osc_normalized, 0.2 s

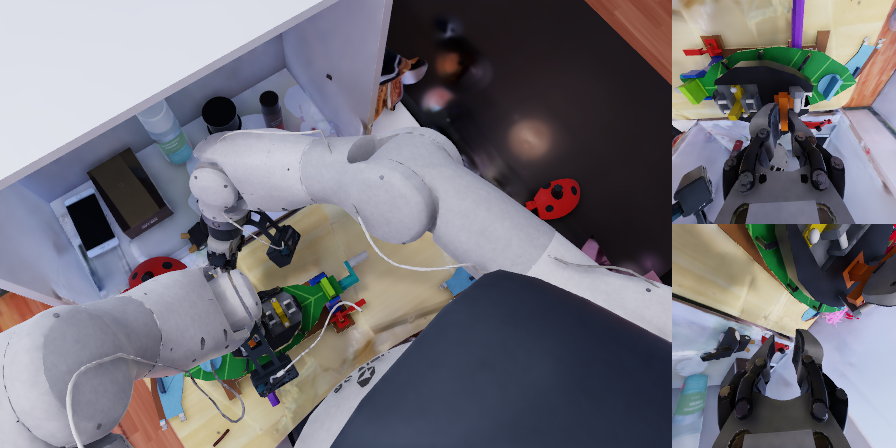R 426 74 170, -27 32 -91, -59 69 42, 23. L 310 106 188, 0 1 -100, 5 100 1, 10. Camera 131 39 1150, 25 -17 -95, -57 -82 0

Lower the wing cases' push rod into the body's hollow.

[0.000, 0.000, 0.000, 0.000, 0.000, 0.000, 0.62, 0.000, 0.000, 0.000, 0.000, 0.000, 0.000, 0.60]
